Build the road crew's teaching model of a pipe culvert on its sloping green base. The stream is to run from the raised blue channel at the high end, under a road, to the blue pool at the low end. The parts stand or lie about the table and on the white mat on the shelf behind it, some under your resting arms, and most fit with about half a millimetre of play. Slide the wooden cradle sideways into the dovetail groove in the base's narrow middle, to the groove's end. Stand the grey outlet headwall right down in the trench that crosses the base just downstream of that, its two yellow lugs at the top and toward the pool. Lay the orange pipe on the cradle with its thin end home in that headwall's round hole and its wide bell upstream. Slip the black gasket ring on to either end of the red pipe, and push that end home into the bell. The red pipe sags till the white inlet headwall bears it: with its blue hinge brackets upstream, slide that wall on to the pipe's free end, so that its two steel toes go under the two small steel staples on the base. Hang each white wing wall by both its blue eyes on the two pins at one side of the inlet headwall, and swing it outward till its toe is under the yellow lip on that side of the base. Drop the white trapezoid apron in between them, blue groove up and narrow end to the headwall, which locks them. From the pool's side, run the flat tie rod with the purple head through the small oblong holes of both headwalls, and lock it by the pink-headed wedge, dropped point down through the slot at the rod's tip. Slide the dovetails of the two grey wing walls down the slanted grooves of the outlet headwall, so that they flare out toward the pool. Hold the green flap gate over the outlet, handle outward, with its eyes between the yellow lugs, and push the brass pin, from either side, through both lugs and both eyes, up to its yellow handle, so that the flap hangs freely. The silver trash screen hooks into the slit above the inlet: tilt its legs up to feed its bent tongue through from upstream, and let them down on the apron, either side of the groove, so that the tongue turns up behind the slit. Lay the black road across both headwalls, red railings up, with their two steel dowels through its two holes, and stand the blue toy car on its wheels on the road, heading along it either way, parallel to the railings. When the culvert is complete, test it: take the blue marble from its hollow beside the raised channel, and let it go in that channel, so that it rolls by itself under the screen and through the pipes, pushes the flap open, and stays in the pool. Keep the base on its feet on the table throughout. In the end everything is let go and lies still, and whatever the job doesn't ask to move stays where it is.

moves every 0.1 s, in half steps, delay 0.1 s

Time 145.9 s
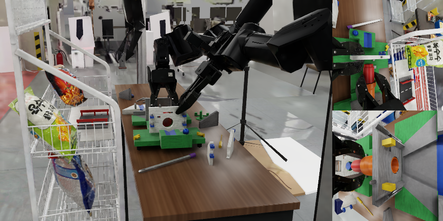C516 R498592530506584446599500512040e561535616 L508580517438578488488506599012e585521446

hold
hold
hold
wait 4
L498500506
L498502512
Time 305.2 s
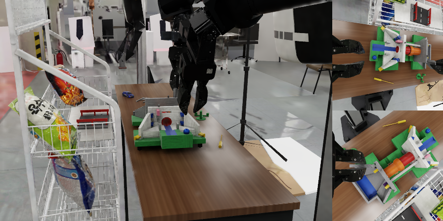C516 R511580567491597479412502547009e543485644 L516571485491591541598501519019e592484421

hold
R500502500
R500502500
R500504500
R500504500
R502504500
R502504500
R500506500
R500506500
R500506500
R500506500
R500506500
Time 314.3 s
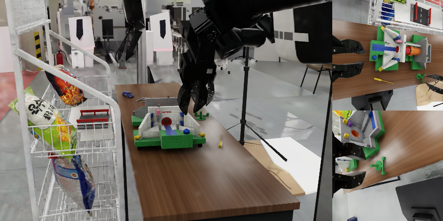C516 R532591574488577437598501482032e616528650 L516571485491591541598501519019e592484421

R498528496
R500516498e514522470
R500514500e518526460
R498514498
R496516502
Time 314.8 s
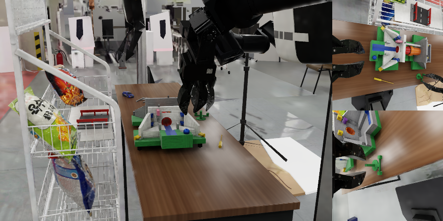C516 R532596573488577437598501482032e619534643 L516571485491591541598501519019e592484421

R498516500e508516474
R498516498e510520468
R498514496
R496508502500502500469
R500504502500500500469
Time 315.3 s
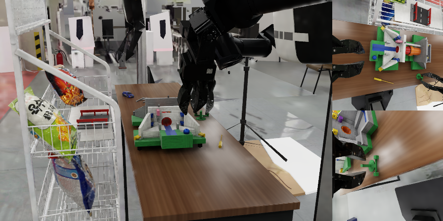C516 R532599573488577437598501482028e621536639 L516571485491591541598501519019e592484421

R500502502500500500477
R500502502500500500494
R500502502500500500494
R500502502500500500494
hold
hold
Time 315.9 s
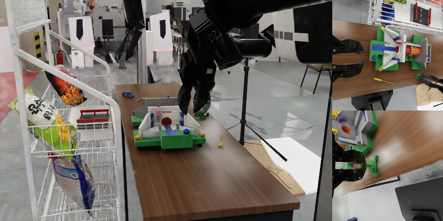C516 R532599573488576437598501482007e621536639 L516571485491591541598501519019e592484422

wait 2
R500472502 L522514516496508500508
R500442502 L542528532494518500508
R496430498 L552532540494522498506
R496428496 L548536534494520498500
R496424496502496504494 L544540534494518500500
R494418496502496506494 L546544534496518500500
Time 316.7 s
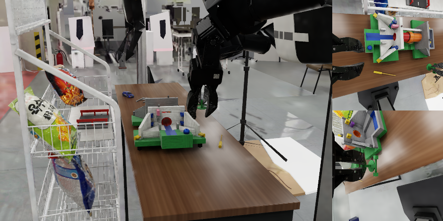C516 R532587573489577437598500482007e620535641 L525578492496593537600502505027e590485422

R494444496 L532530522498512498500
R492462496504490510494 L532534520496512498500
R492468498508482516494 L534544526496516500500
R490466494508480516494 L544550532496518498500e492530512
R492480496508480516494e478478534 L542554528496516498500e492534514
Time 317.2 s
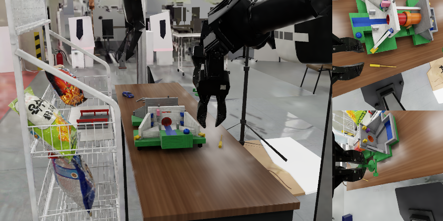C516 R530575574487579440599510492007e615533646 L534589499502594533599502490027e588490425

R490488496508480518494e480474534 L542556532498516498500
R496496496508482514494 L540554528498514498500
R494498494510478516494 L524532512498508498500
R488500496512474522494 L508510502
R486500498514472524494
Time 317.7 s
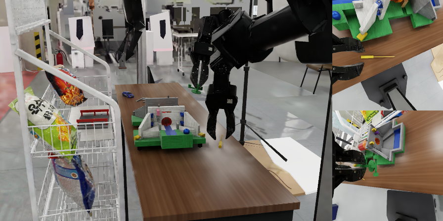C516 R527574573485581444597524509007e611528652 L541598504506595532598501481027e586495428

R490502498514472522494
R490500498514472522494
R488500498512472524494
R486500498512472524494
R490502500514474522494e474470524
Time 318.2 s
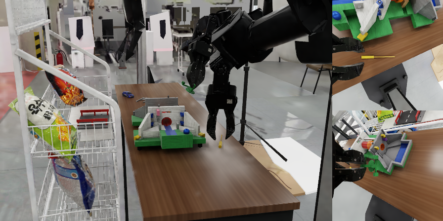C516 R524573573480584450584541536007e606522658 L541598504506595532598501481027e586495428

R488500498514474522494
R488500496514472522494
R488500498514472522494
R488500498512472522494
R488500498512472522494
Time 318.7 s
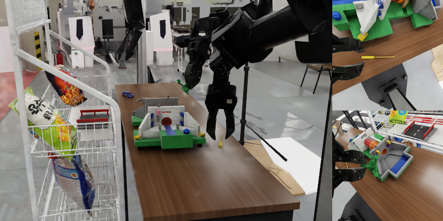C516 R520574573474585455562551559007e600515663 L540598504506595532598501481027e586495428

R486500498514472520494
R486498498512470520494
R484498498512468520494
R486500500512468518494
R484500498512468516494
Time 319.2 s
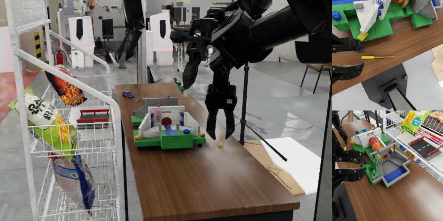C516 R517574572470585456534552578007e593508666 L540598504506595532598501481027e586495428

R484500500512468516494
R484498500512468516494
R484500500512468516494
R482498498512468518494
R482498498512468518494
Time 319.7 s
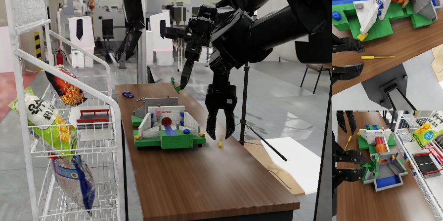C516 R513574572470585456502546589007e585504666 L540598504506595532598501481027e586495428

R484498498510468516494
R484498498510468516494
R482498498512468516494
R482498496512468516494
R482498496510468518494
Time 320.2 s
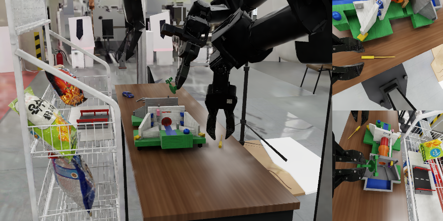C516 R509574572471585457466533588007e578504664 L540598504506595532598501481027e586495428

R484496496508468518494
R484496496506466516494
R482496496502466516494
R482498496500466516494
R486498496496466514494
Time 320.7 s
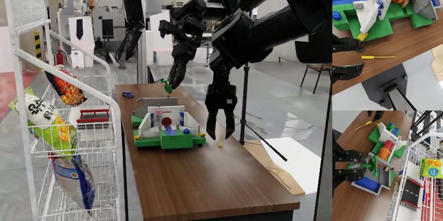C516 R505574572471583452439524576007e574504662 L540598504506595532598501481027e586495428

R486496498492466514494
R484498498492468514494
R488502498492468512494
R488502496492466512494
R484500500492466514494
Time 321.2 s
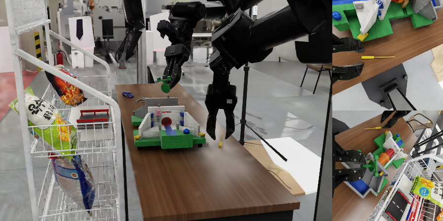C516 R502574571479575438417520552007e574502663 L540598504506595532598501481027e586495428

R486500498490468512494
R486502500490468512494
R484502498490468514494
R482502496490468514494
R482502496490468512494
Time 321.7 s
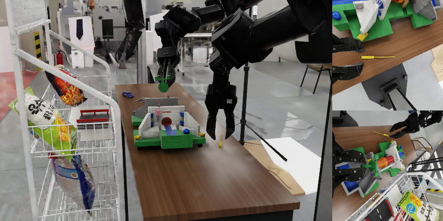C516 R498573571492568427403512522007e572504661 L540598504506595532598501481027e586495428

R482500498490468512494
R480508498490468514494
R478518498490468514494
R484542498494478508494
R488552502498490504494
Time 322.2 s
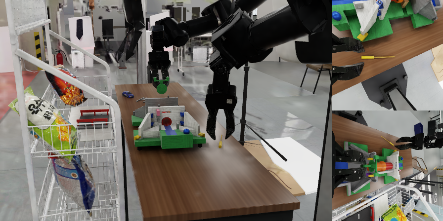C516 R495576570508561421400501491007e566512653 L540598504506595532598501481027e586495428

R496550500498496502494
R496534498
R498528496
R498524492
R500520492
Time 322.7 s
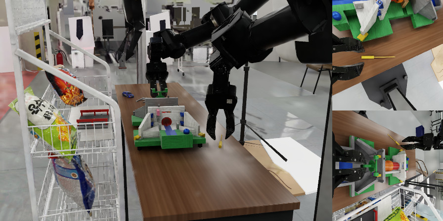C516 R494586571509560421401500489007e564518647 L540598504506595532598501481027e586495428

R498516492
R498514494
R500512492
R498512492
R498514492
